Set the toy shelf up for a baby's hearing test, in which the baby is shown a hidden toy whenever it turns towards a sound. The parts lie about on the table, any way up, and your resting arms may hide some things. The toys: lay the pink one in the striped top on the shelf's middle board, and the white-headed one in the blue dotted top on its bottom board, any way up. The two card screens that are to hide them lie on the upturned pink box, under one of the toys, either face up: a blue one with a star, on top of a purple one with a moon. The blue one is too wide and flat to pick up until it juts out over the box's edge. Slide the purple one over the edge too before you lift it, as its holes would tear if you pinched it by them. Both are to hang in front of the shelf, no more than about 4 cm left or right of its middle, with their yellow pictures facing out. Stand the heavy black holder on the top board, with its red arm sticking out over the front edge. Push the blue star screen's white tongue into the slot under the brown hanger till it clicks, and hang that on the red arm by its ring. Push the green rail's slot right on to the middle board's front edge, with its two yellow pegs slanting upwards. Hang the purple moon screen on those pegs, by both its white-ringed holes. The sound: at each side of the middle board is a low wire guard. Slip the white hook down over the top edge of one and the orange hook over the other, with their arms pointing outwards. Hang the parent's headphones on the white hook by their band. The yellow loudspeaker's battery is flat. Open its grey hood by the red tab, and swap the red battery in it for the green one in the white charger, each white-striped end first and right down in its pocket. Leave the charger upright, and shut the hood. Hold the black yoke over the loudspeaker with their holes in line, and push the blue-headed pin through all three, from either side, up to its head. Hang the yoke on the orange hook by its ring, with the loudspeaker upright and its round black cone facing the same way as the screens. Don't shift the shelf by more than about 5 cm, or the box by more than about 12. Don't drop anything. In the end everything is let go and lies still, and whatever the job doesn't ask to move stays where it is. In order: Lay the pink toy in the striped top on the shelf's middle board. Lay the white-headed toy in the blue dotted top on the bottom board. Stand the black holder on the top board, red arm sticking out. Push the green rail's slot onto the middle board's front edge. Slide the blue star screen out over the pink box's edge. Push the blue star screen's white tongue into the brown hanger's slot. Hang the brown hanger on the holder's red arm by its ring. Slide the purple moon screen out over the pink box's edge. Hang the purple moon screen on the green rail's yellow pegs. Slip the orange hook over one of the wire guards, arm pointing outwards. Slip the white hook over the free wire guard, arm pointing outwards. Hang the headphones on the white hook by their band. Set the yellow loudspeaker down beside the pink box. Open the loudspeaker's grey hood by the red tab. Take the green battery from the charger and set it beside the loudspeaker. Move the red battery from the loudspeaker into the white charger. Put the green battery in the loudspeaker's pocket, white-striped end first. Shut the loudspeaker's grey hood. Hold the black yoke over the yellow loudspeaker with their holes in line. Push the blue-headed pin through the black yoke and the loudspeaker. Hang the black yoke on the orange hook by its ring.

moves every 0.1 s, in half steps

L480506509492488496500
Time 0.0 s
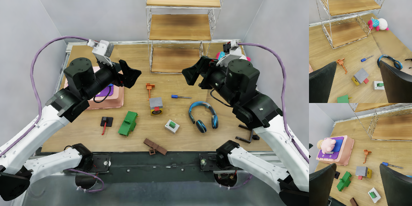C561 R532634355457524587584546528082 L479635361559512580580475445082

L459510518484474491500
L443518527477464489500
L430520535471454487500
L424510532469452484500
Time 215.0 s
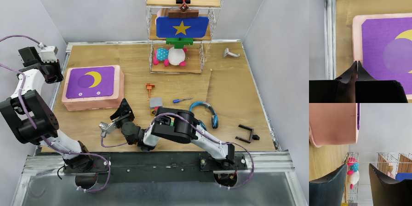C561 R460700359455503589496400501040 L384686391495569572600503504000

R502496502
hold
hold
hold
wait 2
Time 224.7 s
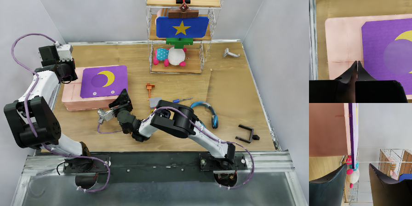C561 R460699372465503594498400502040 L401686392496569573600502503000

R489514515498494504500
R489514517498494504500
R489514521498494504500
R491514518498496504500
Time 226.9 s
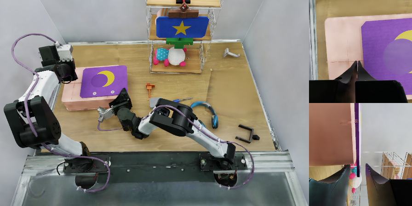C561 R458701376462504593499400504027 L401686392496569573600502503000

R500498500500502500473
hold
R502504500
R502504500
R502504500
R502504500
R500504498
R500504498
R500504500
R500504500
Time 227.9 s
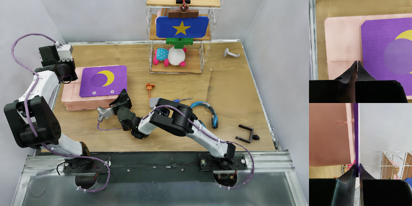C561 R458700376463503593500400503004 L401686392496569573600502503000

R500504498
R500504498
R500504498
R502504500
R502504500
R502504500
R502504500
R502464500500500502497 L512476467502506500500
R502422498502500504497 L523452431506512498500
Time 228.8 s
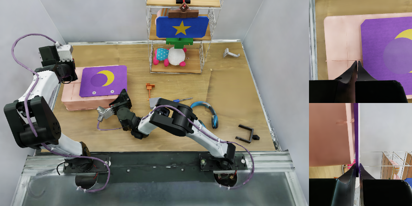C561 R458700376463503593499400503004 L401686391496569572600502503000

R504408492498502508497 L530432413510514498500
R507398486493504514497 L533422407512516501500
R511396481493506522497 L532436413508518500500
R511416483495504522497 L525482435498514498500
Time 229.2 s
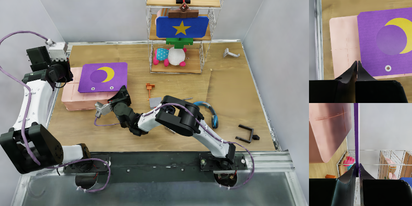C561 R458693376465506594499400507004 L404670382499561579600504498000

R511438473491506524497 L523492435494514496500
R516456469487510525497 L525486431496516496500
R520460465484512531497 L530468421500518498500
R517454473489510529497 L525470437502514498500
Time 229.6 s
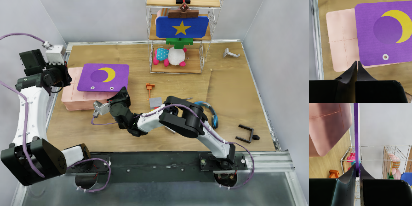C561 R459690372469511595507401514004 L407665372504560580600503493000

R519446473488512533497 L529466437504516498500
R523444473486514535497 L527466437502516498500
R525442471484516537497 L529456429504518498500
R526438467484516539497 L532440423508518498500
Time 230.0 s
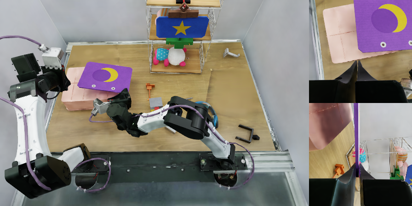C561 R462689369475516595517404520004 L410659363508559581599503488000

R526436467482518541497 L536436422508520498500
R528438469482518541497 L538446422506520498500
R532436467480522545497 L531472443500518498500
R538432466478524549497 L524494465496514496500
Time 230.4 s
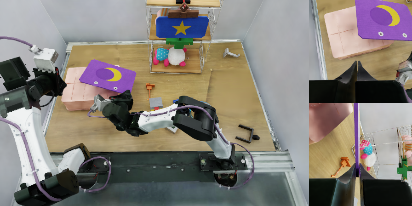C561 R465686365480523595531409528004 L413649354512554583598505482000

R542428464475526553497 L517508483494510496500
R548426462473528555497 L512510493496508496500
R552428466471530553497 L508508496498506498500
R558434467470530551497 L506504498
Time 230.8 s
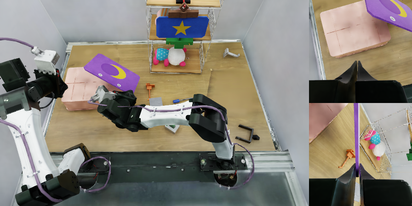C561 R470678361486532594553423534004 L414649352515555582598503480000

R562438467470530549497 L504504498
R564442467470528547497 L502504498
R564442469470528549497 L502504498
R561440471468528548497 L502504500
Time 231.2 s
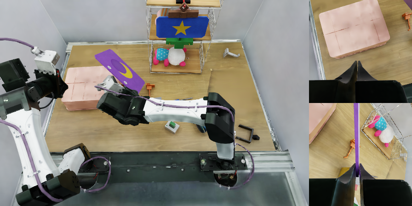C561 R476672356491543590571440536004 L415649352516555582598503478000

R561438471468526548497 L500504500
R563438475468528548497 L500504500
R563440479470526547497 L500504500
R559442479470526545497 L500504500
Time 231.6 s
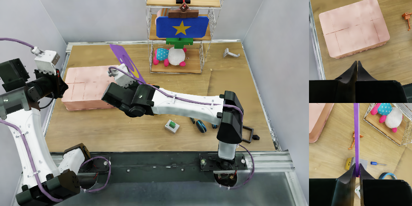C561 R483665354493554584586461533004 L415649352517555582598503478000

R555444481472524543497 L500504500
R553446481474522541497 L500504500
R551448480474520539497 L500504500
R549448482476520539497 L500504500
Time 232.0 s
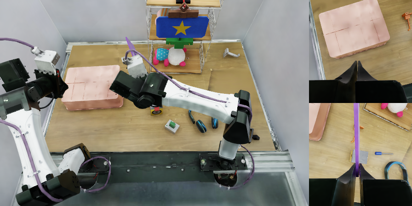C561 R489659352493564577594479527004 L415649352517555582598503478000

R545444484476520541497 L500504500
R545444484476520541497
R545446484476520541497
R545446482476520541497
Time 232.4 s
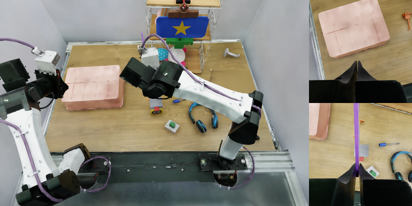C561 R495654352490571570598497517004 L415650352517555582598503478000

R541448484476518539497
R537450484478516537497
R533454484478514535497
R531456483480514535497
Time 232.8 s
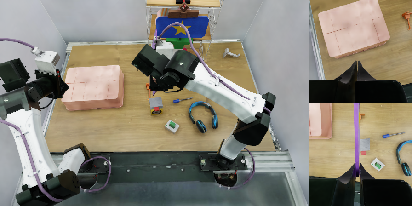C561 R500649351486577563599513507004 L415650352517555582598503478000

R531456485480514535497
R529454485480514535497
R529454485482514535497
R527454485482514537497
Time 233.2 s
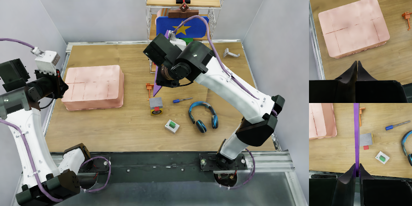C561 R505646351482581556597525495004 L415650352517555582598503478000

R527456485482512537497
R525454485482512537497
R521454487482512537497
R517456485482512537497
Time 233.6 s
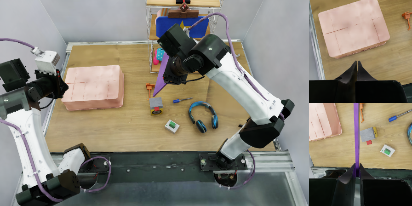C561 R509642351475583550591537483004 L415650352517555582598503478000

R517458487482512537497
R519458485482512539497
R519460485480514541497
R519460485478516543497
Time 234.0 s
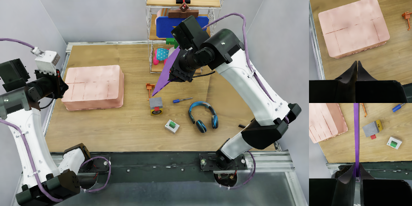C561 R513639352468584544583547469004 L415650352517555582598503478000

R515468489482512537497
R508476492487506529497
R504484496493500522497
R504488498495498518497
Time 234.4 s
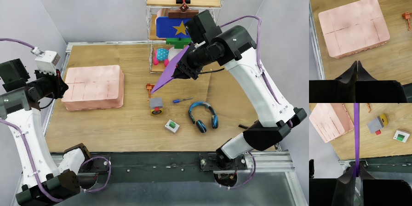C561 R516637353462583540574553460004 L415650352517555582598503478000

R506488502497498516497
R506490504499498514497
R502490500501496512497
R498492496502494510497
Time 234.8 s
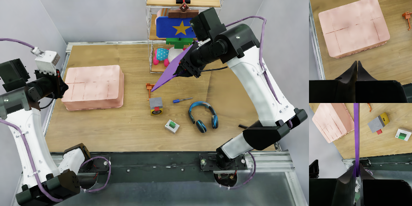C561 R518636355460583539571555456004 L415650352516555582598503478000

R496492494504492508497
R496492494504492506497
R496492496506494506497
R496492496506494506497
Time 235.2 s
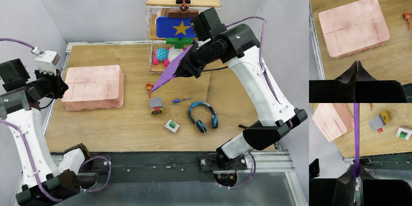C561 R517636354459583538571555456004 L415650352516555582598503478000

R498492496506494504497
R498488500508494504497
R498490504506496502497
R496494504
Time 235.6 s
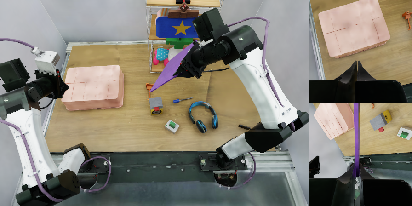C561 R517635354456581539571558459004 L415650352516555582598503478000

R498500504
hold
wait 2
L530506497506506504500
L558512497514510509500
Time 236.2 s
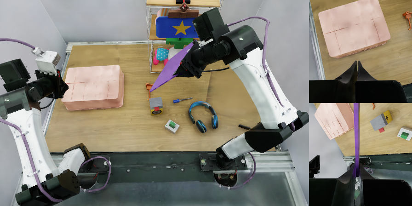C561 R517635354456581539571558460004 L417651352518556581597504476000

L578516496517514511500
L582500498527510515540
L572488509531504516540
L555488519529500513533
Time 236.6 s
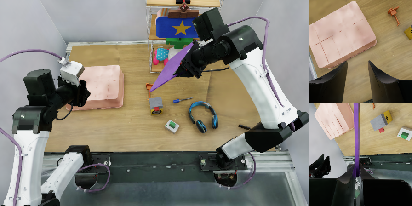C561 R517635354456581539571558460004 L432654349527549583592513463038

L551492525529496511500
L551488527533494512500
L547484524534494510500
L555482523534496510500
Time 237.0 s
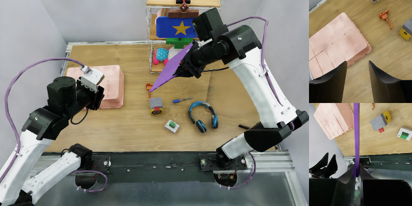C561 R517636354456581538571557459004 L445657349533543584585525454040

L551482527534492510500
L557484525532494510500
L567486521530498509500
L569486519532496510500
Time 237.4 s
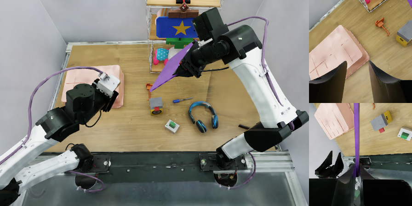C561 R517635354456581539571558460004 L458658350535535587580537453040

L565482515532496508500
L570478507532498508500
L570474507532498506500
L568472505530498503500
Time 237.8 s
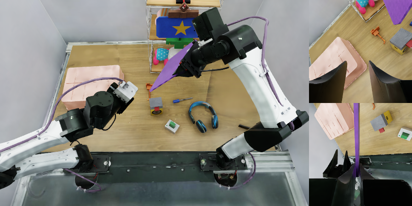C561 R517635354456581539571558460004 L471659349538527588574548453040

L572474502528498503500
L572472500526498501500
L568472497524498499500
L546468500518496497500
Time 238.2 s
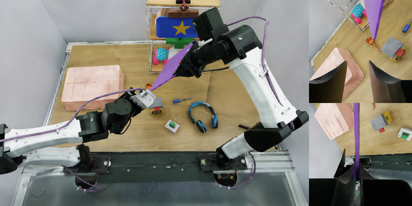C561 R517635354456581539571558460004 L484660348541522588569556454040

L536468500516496495500
L530470499514496495500
L534472498512498495500
L532474498512498497500
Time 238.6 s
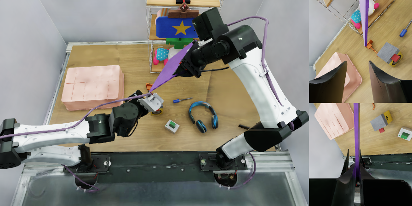C561 R517635354456581539571558460004 L489661346542518589567559456040

L526474499510496496500
L522470501510496494500
L520468501508496494500
L520468501508496492500
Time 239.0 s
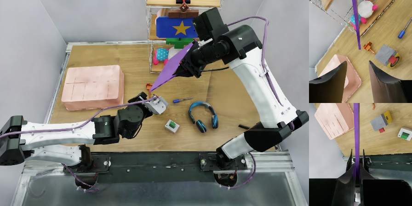C561 R517635354456581539571558460004 L493662346542517589566562457040

L520468499508498492500
L518466501506498492500
L514464503506496492500
L508464504504496492500
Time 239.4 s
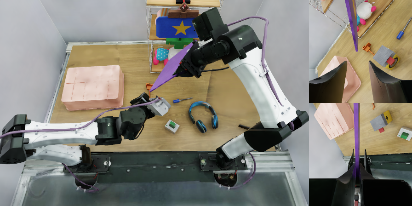C561 R517635354456581539571558459004 L494662345543516589565563457040

L508464504504496492500
L506462504504496490500
L506462504504496490500
L504468502504496492500
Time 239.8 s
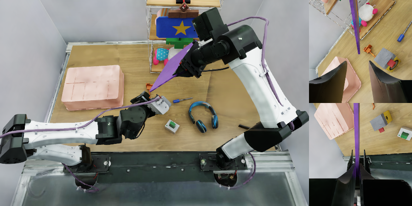C561 R517635354456581539571558459004 L495659346542514589567562459040

L502482502
L500494500
hold
hold
